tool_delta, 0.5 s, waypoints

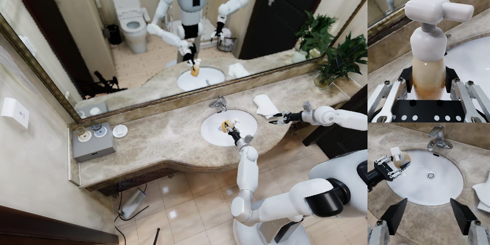R 593 1004 709, -62 69 38, 62 12 78, 76. L 335 1131 754, -24 24 94, 89 43 12, 47. Camera 1217, 1 83 56, 100 -1 0

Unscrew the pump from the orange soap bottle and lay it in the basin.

R537455548508475487493 L532564476494508509456
